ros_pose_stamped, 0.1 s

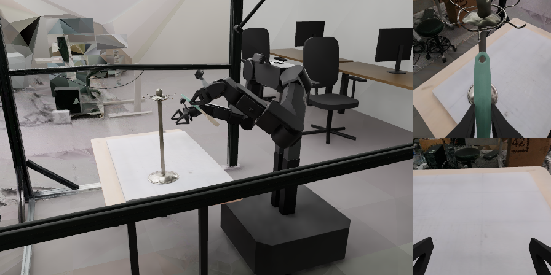R 443 -362 141, 93 2 -36, 0 -100 -4, 99. L 515 204 398, 59 -62 -51, -72 -69 0, 16. Camera 998 1682 802, -32 -88 -34, -94 35 0
right_pose: {position: {x: 0.4430, y: -0.3617, z: 0.1405}, orientation: {x: -0.824, y: 0.010, z: -0.566, w: 0.016}}
right_gripper: {position: 0.0993}
left_pose: {position: {x: 0.5147, y: 0.2041, z: 0.3983}, orientation: {x: 0.800, y: -0.343, z: 0.453, w: 0.194}}
left_gripper: {position: 0.0162}

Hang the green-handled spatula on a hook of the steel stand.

right_pose: {position: {x: 0.4430, y: -0.3615, z: 0.1407}, orientation: {x: -0.823, y: 0.010, z: -0.567, w: 0.016}}
right_gripper: {position: 0.0992}
left_pose: {position: {x: 0.5278, y: 0.1979, z: 0.4115}, orientation: {x: 0.787, y: -0.337, z: 0.474, w: 0.205}}
left_gripper: {position: 0.0000}
